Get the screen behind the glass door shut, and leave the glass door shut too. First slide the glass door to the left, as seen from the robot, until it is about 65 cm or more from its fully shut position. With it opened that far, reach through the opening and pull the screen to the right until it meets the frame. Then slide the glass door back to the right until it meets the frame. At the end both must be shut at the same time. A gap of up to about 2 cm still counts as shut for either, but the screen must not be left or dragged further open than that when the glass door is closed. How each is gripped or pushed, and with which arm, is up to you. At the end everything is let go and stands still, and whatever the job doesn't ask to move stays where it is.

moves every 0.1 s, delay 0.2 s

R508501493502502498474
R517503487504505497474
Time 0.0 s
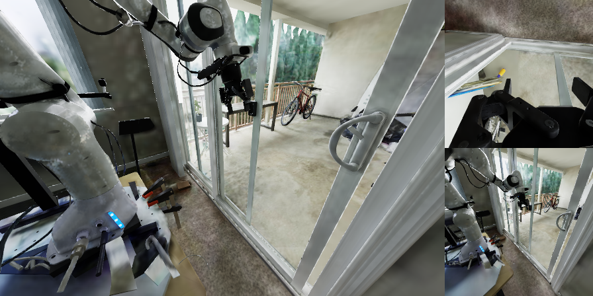C527 R518533387522597489439523576088e406440331

R533506474507509493477
R545509463510512490486
R556512454511515488495
R562513448512516486500
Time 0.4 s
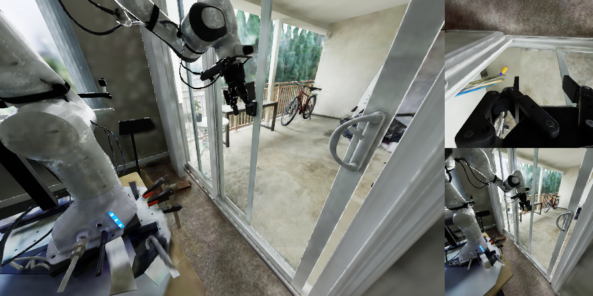C527 R525533382526596493445521581061e408440331

R566513446512515484500
R568513446512515484500
R568513447511514483500
R568513448511513483500
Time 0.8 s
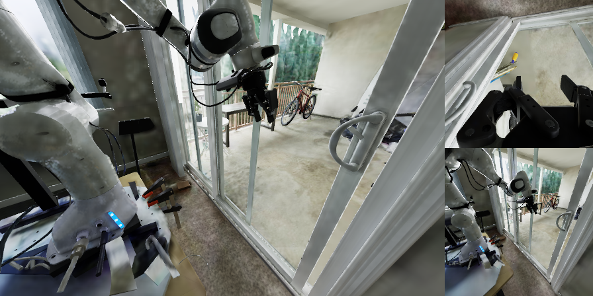C527 R544537366539592500460517590061e413440331

R566514453510511484500
R564514456509509485500
R560513467506506489500
R556512476503504491500
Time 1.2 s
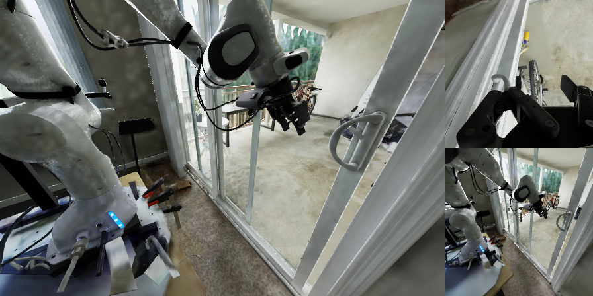C527 R562541351554584505475511596061e424442333

R553512488501502494500
R552513495500500496500
R547513499500500497500
R544512500
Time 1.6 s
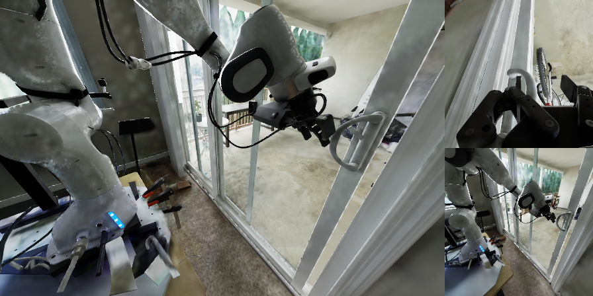C527 R575545345559581505480509597061e436446337

R533507500
R524503499
R516499499
R511497499
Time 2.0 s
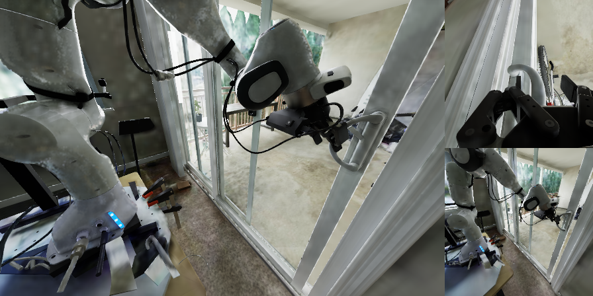C527 R583549345559580505480509598061e443449339

R508496499
R507496499
R506497499
R504499499
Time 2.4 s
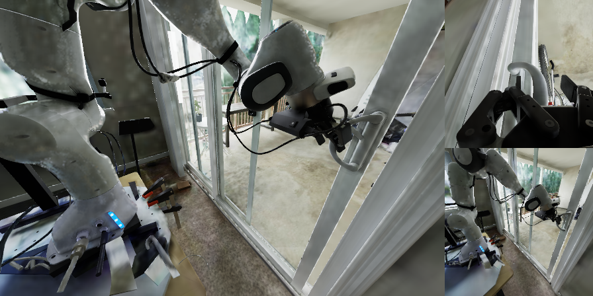C527 R585548345560580505480509598061e445450339

R502500499
hold
hold
hold
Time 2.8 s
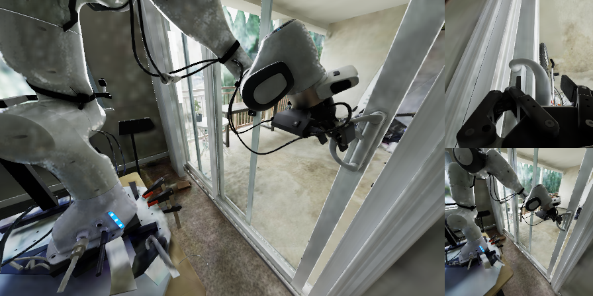C527 R586548345561579505480510597061e446450339

hold
R502499501500500500460
R506498502500500500460
R507498502500500500460
R506499502500500500460
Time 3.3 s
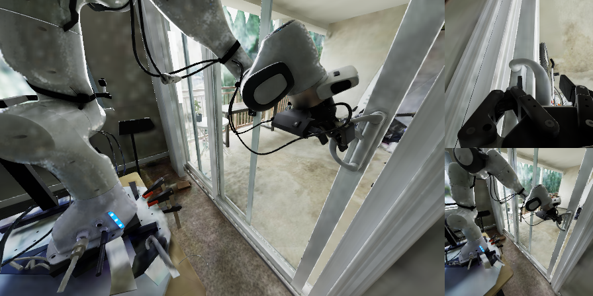C527 R586548345561579505480510597048e446450339

R504501502500500500461
R503501501500500501470
R499501505500499501476
R497501509500499501476
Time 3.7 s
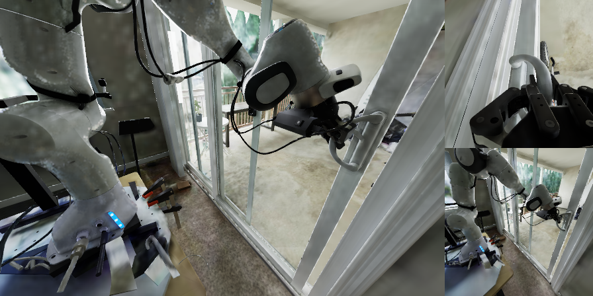C527 R588547345562579505480510597024e446451340

R491501516500498501476
R486501524501497501490
R478501535501496501490
R470501546501494501490
R461501558502493501490
R454501568502491502490
R457501565502491502490
R454501570502490503490
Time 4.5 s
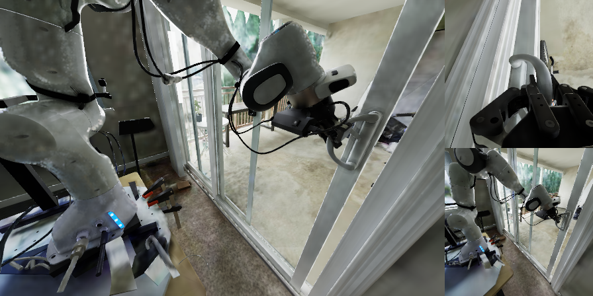C527 R586547347562578506479510597024e445450340

R460501561502491503490
R458501563501490503490
R457501563501490502490
R456501565501489502490
